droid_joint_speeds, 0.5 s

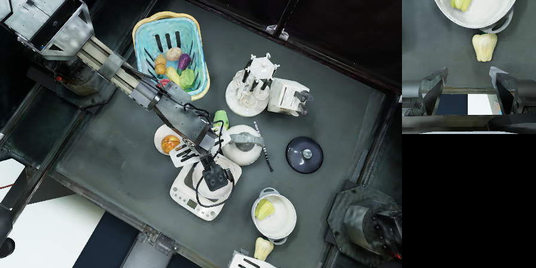R joints 41 3 25 1 60 -49, -221 -215 80, -1 -1 -100, 1 -100 1, 63. L joints -5 20 7 -3 57 31, -39 38 55, -4 -8 -100, 82 -57 1, 25. Camera -117 0 707, 18 9 -98, 47 -88 1

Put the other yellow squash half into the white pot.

[0.00, 0.00, 0.00, 0.00, 0.00, 0.00, 0.01, 0.00, 0.01, 0.01, 0.00, 0.00, -0.01, 0.37]
